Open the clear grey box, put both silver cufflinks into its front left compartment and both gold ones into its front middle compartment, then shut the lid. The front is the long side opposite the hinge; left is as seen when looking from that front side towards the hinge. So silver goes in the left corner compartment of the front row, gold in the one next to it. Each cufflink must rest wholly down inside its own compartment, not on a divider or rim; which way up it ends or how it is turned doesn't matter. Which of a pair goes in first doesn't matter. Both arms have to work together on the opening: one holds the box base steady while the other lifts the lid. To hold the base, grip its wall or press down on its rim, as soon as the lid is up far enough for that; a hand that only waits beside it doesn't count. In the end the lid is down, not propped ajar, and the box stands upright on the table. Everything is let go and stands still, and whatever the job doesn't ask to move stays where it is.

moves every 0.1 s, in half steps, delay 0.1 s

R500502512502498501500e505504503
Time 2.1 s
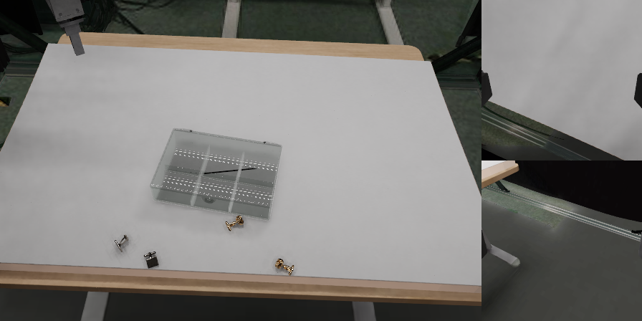C550 R514624231582535544548499412080e387604151 L427626425503600499550498414080e373603403

R498506545505492503500e521518512
R496512589509484505500e539534524
R493512633511476504500e561546538
R488506667514468503500e580554549
R477502691514462503500e596554558
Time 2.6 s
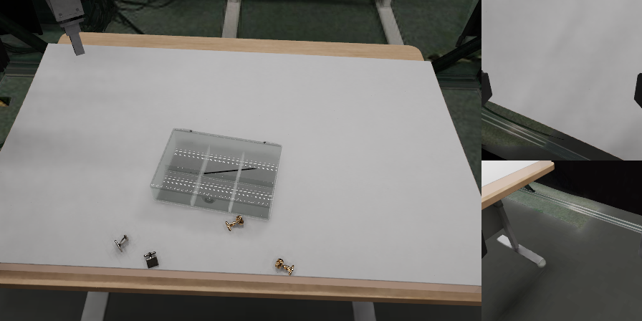C550 R512628253573535558560507420080e396610157 L427626425503600499550498414080e373603403

R469494702511458501500e610552565
R457486702505452498500e622544569
R451482692503450495500e625532571
R447482674500452491500e624520568
R449486646496458486500e618508563
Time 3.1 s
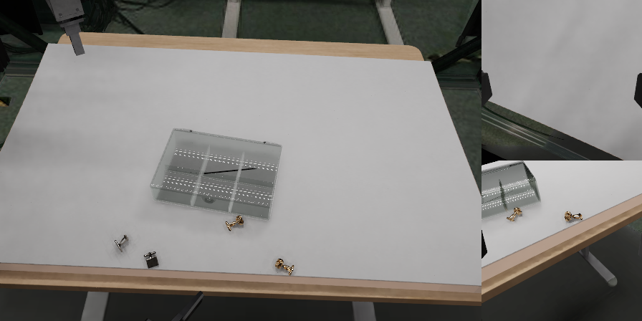C550 R500628305542532585587512453080e424621174 L427626425503600499550498414080e373603403

R456490617494462485500e606500556
R467494589493468487500e589494549
R481498560494478490500e568492535
R489498533497488494500e541494520
R496496511e514498508
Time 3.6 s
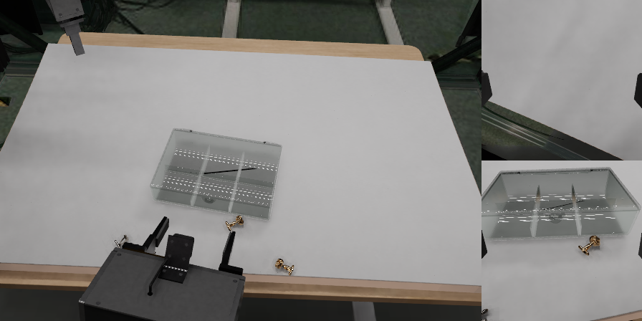C550 R490628330518534592598501480080e447621186 L427626425503600499550498414080e373603403

R499496502
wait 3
L502502501e499500502
L510504503502506496500e495502502
L521508507507512492500e489506503
L531514510510516490500e482508504
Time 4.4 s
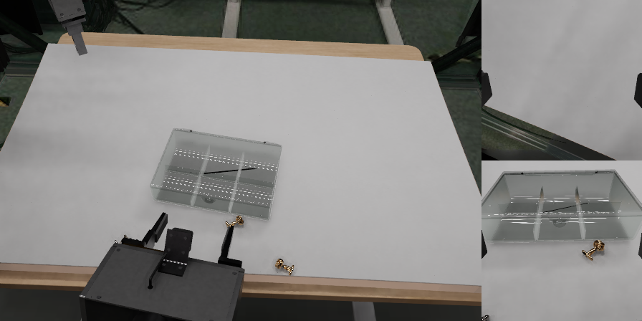C550 R490628331518534592598501481080e448620187 L430626425506600501547498412080e372604403

L538518510512522486500e477510505
L544520511514528483500e471512507
L552520508518532480500e467512509
L557520504521536479500e465512510
L559520496522540480500e462512511
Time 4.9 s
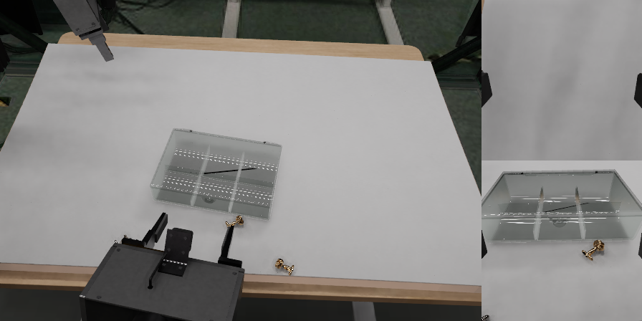C550 R490628331518534592598501481080e448620187 L443630428525596511523505403080e365606405

L561518488525544480500e460512510
L563514477526548478500e456512510
L562512466526550478500e455510512
L558512452526552478500e453510511
L553508438527554476500e451510510
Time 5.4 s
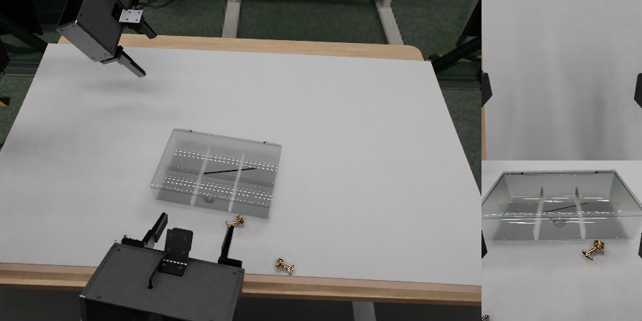C550 R490628331518534592598501481080e448620187 L464632420555582515478532408080e354609408

L545506427527554476500e451508510
L537504413524554477500e452506508
L527502405524552477500e454504509
L517500400522550476500e455504507
L506498394521548475500e456502505
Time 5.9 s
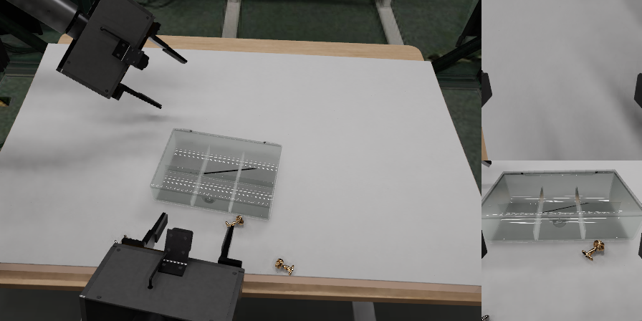C550 R490628331518534592598501481080e448620187 L474631399576565501452558435080e343611410

L496496395518544476500e458502506
L487496399514540478500e462500507
L483492406512534479500e466500504
L478492415511530481500e470500504
L477494426509526484500e475498504
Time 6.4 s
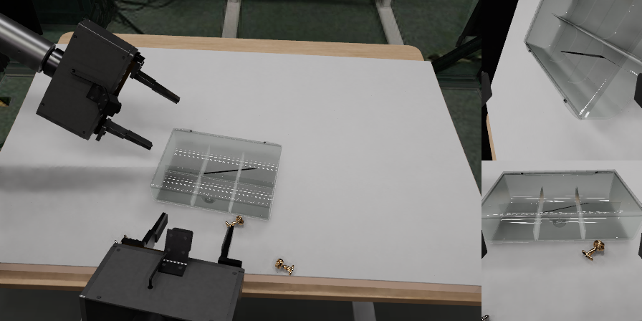C550 R490628331518534592598501481080e448620187 L473626370586545477449580468080e333611411

L480496441505520487500e480498503
L484496459503514490500e485500503
L489500478503508495500e490500501
L496500491e497500501
hold
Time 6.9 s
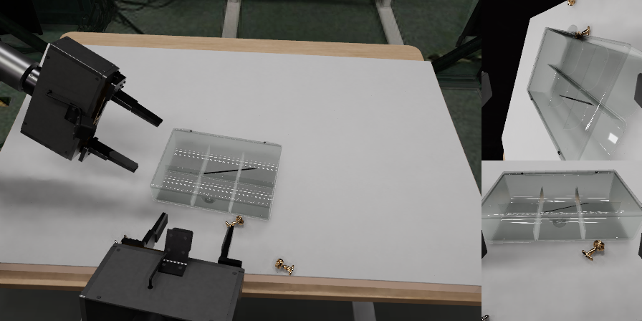C550 R490628331518534592598501481080e448620187 L470625361586539468453585476080e329611412

hold
hold
hold
R501508507500500500460 L500502500500500500494
R503516515500500500460 L502502501500500500494
R502518517500498500460 L503502499499500502491
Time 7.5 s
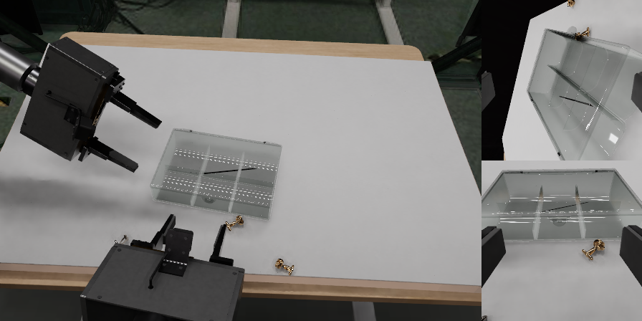C550 R490629331518534592598500481053e448620187 L470625360586539468453585476076e329611412

R502518517500498500460 L503500499497500501492
R502518517498500499471 L504500500498500499491
R501518519500500500491 L504502502500500500493
R501516519 L504502502500500500491
R502520517 L504500500500500500492
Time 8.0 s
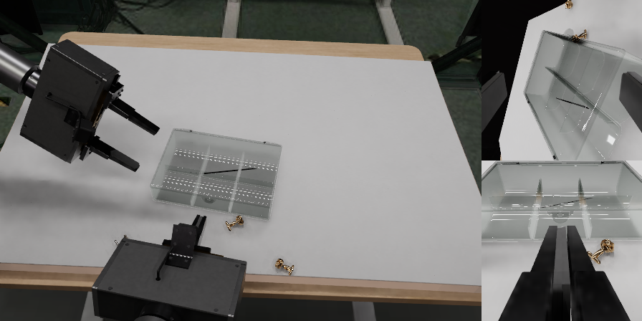C550 R491634336518534592598500481000e450620191 L470626360586539467452584475061e330611412

R502518517 L504500500500500500491
R502518517 L504500500498500499492
R501518519 L504502500498498499490
R503518520 L504502502500498500493
R502512522 L503502499499500502491e507492513
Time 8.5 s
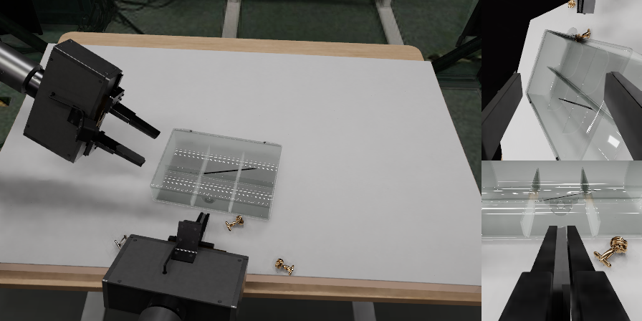C550 R492639340518534592598500481000e451620194 L471625360586538467453585475045e330611412

R504508523 L503502499499500502492e507490516
R503504520 L504500502
R502500517
R500488512497498501500
R497478505
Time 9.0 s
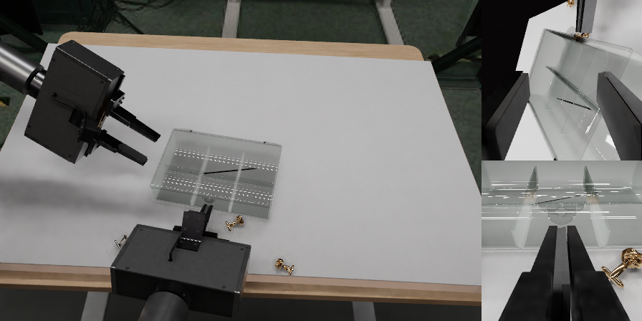C550 R492641345517535592598500482000e453619199 L471626360586539467452584474037e331610413

R501470503497500501500
R499472502495500502500
R501472503495500502500
R503472506496502500500
R503472506496500500500
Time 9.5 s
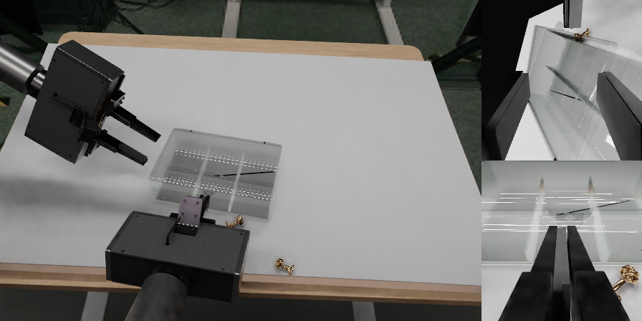C550 R491635346516540590598500482000e452619202 L471626360586539467452584474037e331610413

R501472507495500502500
R503472506
R501472507497500501500
R502484505
R500490504 L505502498
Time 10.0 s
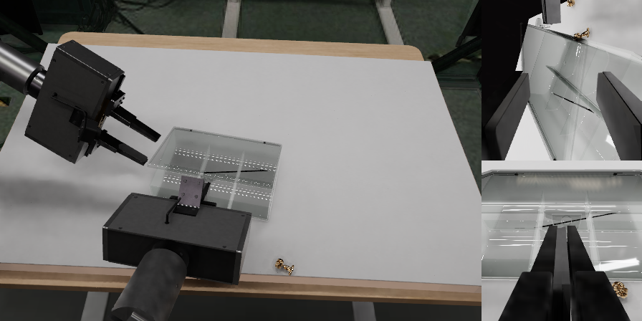C550 R492629347516544588598500482000e453618207 L471626360586539467452584474037e331610413

L512506495
L514506496
L514504496
L514504496
L512504495
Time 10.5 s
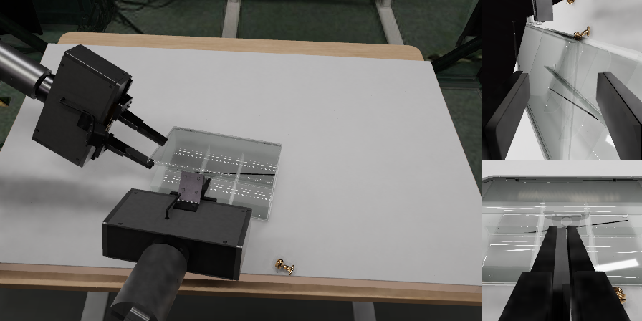C550 R492628347516544588598500482000e453618207 L474628359586539468452584474037e334611412

L509504496
L506502497
L504498500498500499493
L504494502496500500493
L503494504
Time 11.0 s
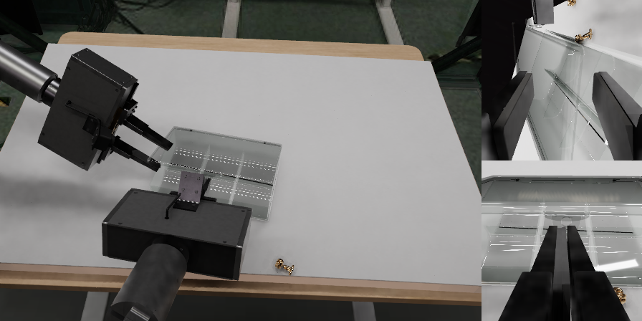C550 R492628347516544588598500482000e453618207 L476628358586539467452583473031e335611411

L502492505497500501500
L500494504495498502500
L501494503
L502496501
L502496501497500501492
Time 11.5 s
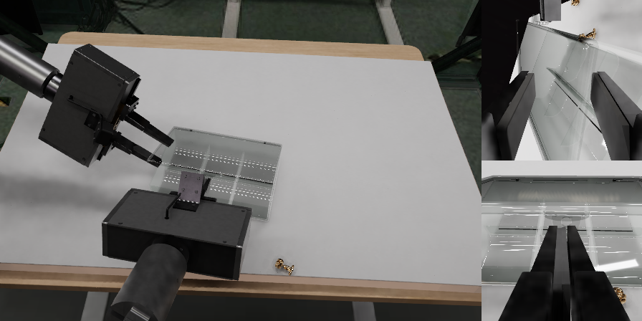C550 R492628347516544588598500482000e453618208 L476627359586539466451582470031e336610413

L501496503496500500492
L501496503
L501496503497500501500
L501496503
L503494504497498501500
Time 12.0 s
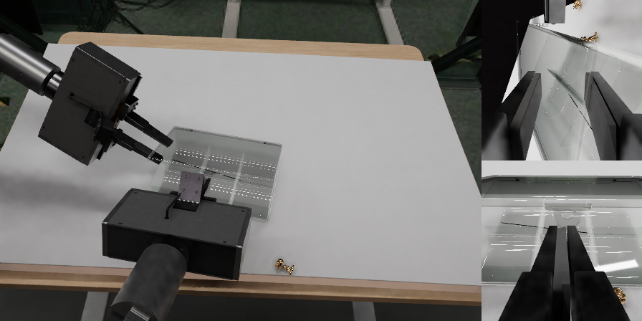C550 R492628347516544588598500482000e453618208 L476626360586538465451581468024e336610414

L501494503
L501494503497500501500
L501496503
hold
hold
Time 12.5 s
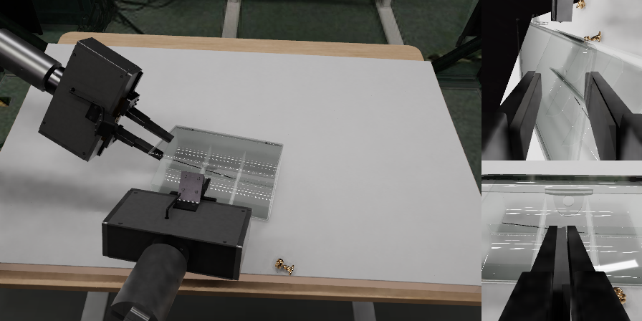C550 R492628347516544588598500482000e453618207 L477625360586538465451580466024e337609414

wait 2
R501510498503500499514
R501518498508500498508
R501524503511500497505
R502526505513500498505
R503518511512500500510
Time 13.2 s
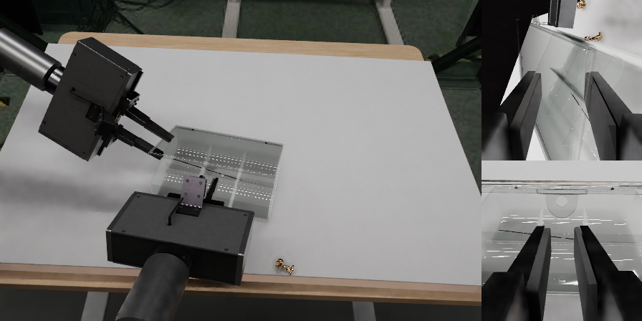C550 R493629349517536592598500482012e453619205 L477625360586538465451580466024e337609414

R505514516512500500508
R505510521513500498510
R506508519511500497509
R504514514505500498505
R502522508503498499500
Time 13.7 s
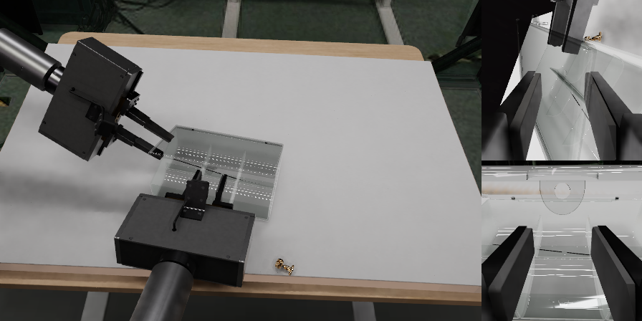C550 R494632353518525595598501481030e456618203 L477625360586538465451580466024e337609414

R501518503
R503516499
R502510501
R500510500e497500501
R501508498e495502502 L502492505486498504500
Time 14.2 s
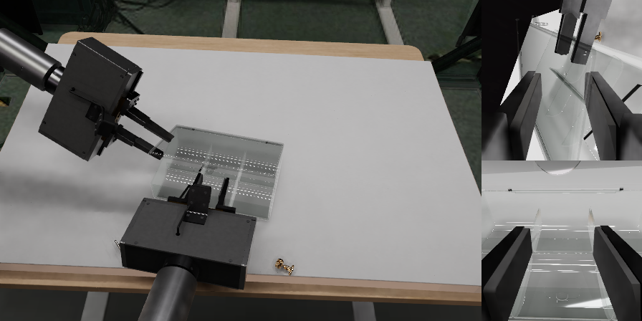C550 R494635354517523596598501482032e461616203 L477625360586538465451580466024e337609415

R500504500 L502482513473494508500
L503478520472494510500
L504480518475494509500
L505482523475494509500
L505484523472496510500e507470538
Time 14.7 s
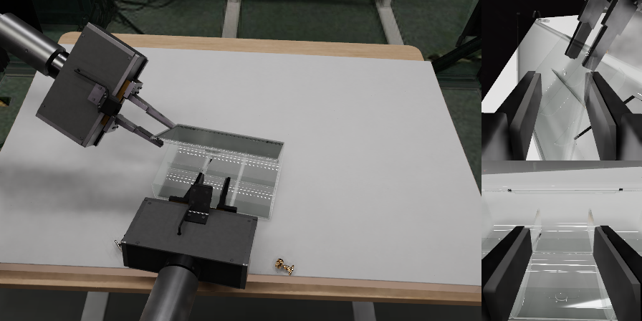C550 R494635354517523596598501482032e461616203 L477621363584536460447565446023e337605419

L506486526474496511500
L503488527475496512500
L503486527474496511500
L505486528474496511500
L505490528474496511500
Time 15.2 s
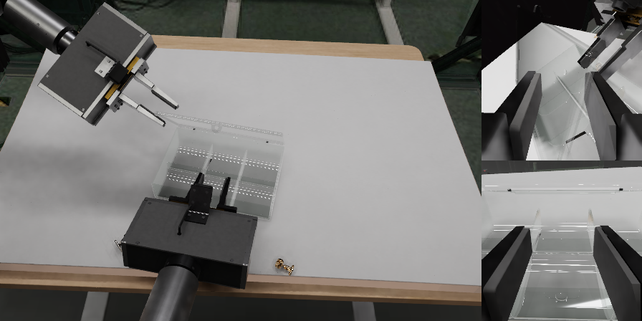C550 R494635354517523596598501482032e461616203 L478616369582532454444541429023e339597429

L505492528474496511500
L506494531475496512500
L506494531475498512500
L504496530474498513500
L504496534472498514500
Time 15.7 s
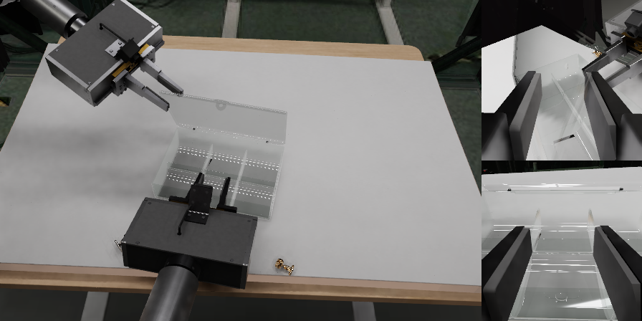C550 R494635354517523596598501482032e460616203 L479614375580528447442510419023e342585440

L507496533473498512500e495522484
L510494531471498511500
R498492499 L506498515483498506500
R496480498 L504498505
R496474498
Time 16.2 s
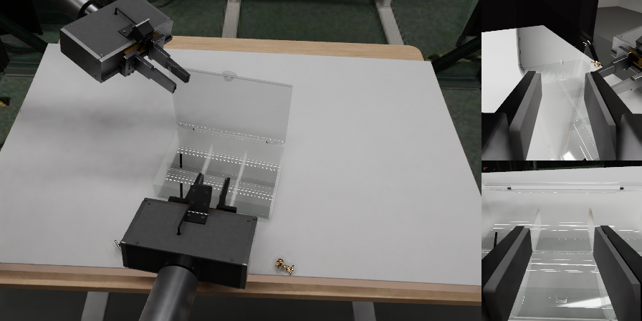C550 R494635354517524595598500482032e460617204 L481613382579525443443493418023e343585440

R498474499
R497482501
R496488495487498499500
R494488490476494498500
R500478491485496499500
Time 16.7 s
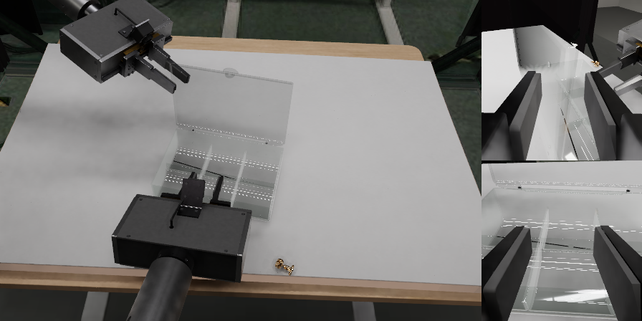C550 R492632353515532593599498485032e456618205 L481613382579525443443492418023e343585440

R498482492485494499500
R496486491482494499500
R499484493485496499500
R498486495488496498500
R498486495488496498500
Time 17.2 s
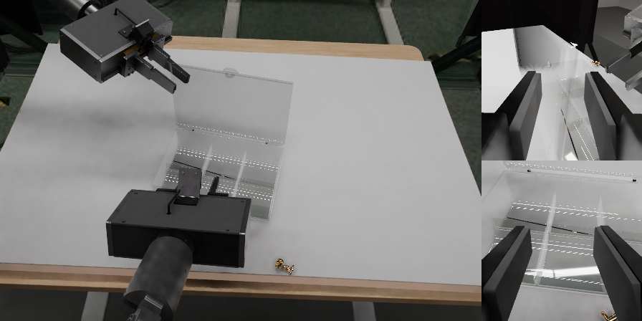C550 R490630350510548587599495491032e458616210 L481613382579525443443492418023e343585440

R498490495489496499500
R499488497489496499500
R499490497489496499500
R499490497492496498500
R499492497494498499500
